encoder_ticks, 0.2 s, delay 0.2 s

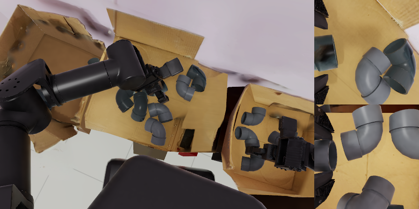R joints -41 -81 87 -108 -119 28 -36, 216 -385 -29, 1 1 -100, -17 -99 -1, 58. L joints -61 30 -80 -93 63 64 10, 453 44 32, 26 -24 -93, -86 -50 -11, 82. Camera 161 28 864, 24 3 -97, 11 -99 0
1586,1127,3036,820,694,2364,1635,58,1353,2385,1134,984,2767,2775,2157,82

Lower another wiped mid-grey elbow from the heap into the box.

1593,1148,3042,849,701,2362,1640,71,1364,2370,1125,1012,2751,2755,2153,37
